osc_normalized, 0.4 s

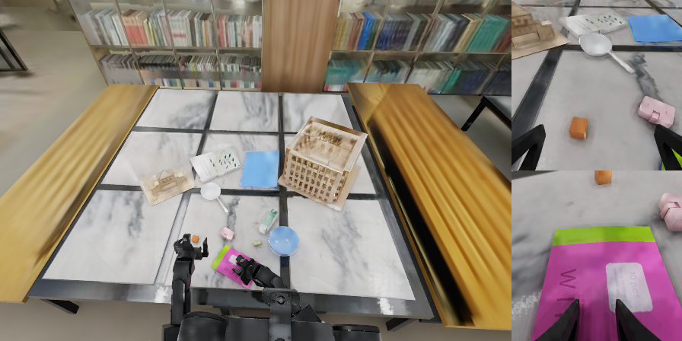R 359 167 21, 41 75 -52, 88 -48 0, 30. L 432 357 133, 93 -1 -36, 0 -100 2, 99. Camera -107 51 1182, 68 3 -73, 5 -100 0

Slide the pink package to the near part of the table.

[0.024, 0.044, 0.126, -0.011, -0.020, 0.024, 0.34, -0.001, 0.002, -0.002, 0.000, 0.000, 0.000, -0.98]
